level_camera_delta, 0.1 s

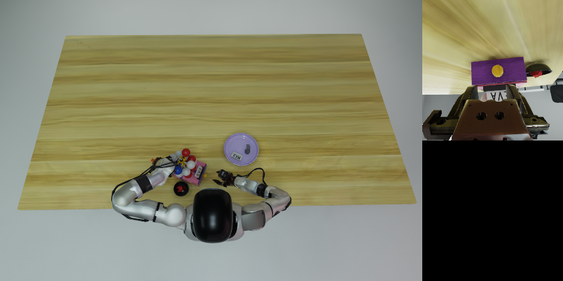R 6 1154 239, -77 55 33, -44 -8 -90, 38. L -259 978 264, -41 85 32, 56 -4 83, 13. Camera 1230, -2 93 36, 100 2 0

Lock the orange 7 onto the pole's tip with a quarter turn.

R506501499501500502501 L525442516498491498487
